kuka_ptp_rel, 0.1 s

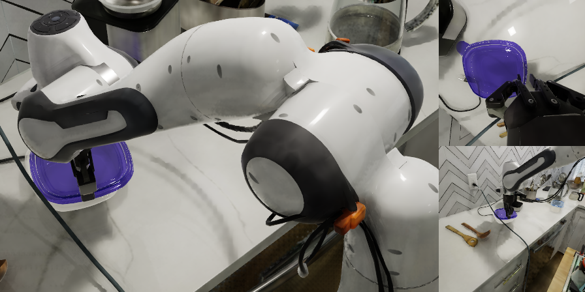R joints -1 3 2 -121 1 127 -61, 554 13 74, -2 0 -100, -87 49 1, 29. Camera -162 482 1053, 46 -51 -73, -75 -67 0

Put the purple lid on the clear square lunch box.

PTP_REL {A1 -0.03, A2 0.15, A3 0.08, A4 0.20, A5 -0.06, A6 -0.20, A7 0.06}
GRIP(33.6)
